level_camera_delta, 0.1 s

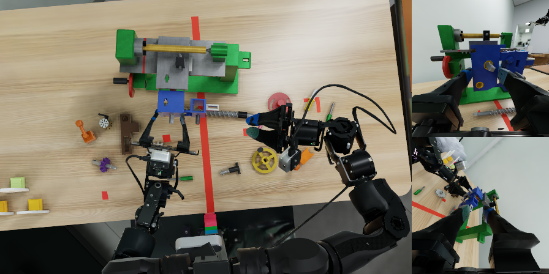R 93 1189 122, -98 14 12, -5 -83 56, 26. L -87 1282 161, 17 -26 95, 99 3 -16, 51. Camera 1470, 0 100 8, 100 0 0

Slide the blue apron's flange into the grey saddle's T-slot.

R500500500500500500501 L502499503500500499460
